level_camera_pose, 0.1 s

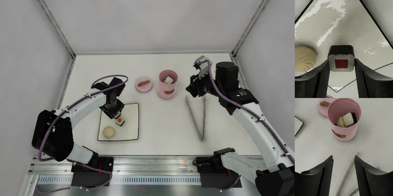R 182 606 410, -54 49 69, 79 1 62, 36. L -189 772 352, -20 96 18, 64 -1 77, 42. Camera 846, -2 87 50, 100 3 0
R545652352446549569579501562036 L453693338480596518564499577042

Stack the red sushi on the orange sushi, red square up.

R545652352446549569579500562036 L456695333482597513560501580020
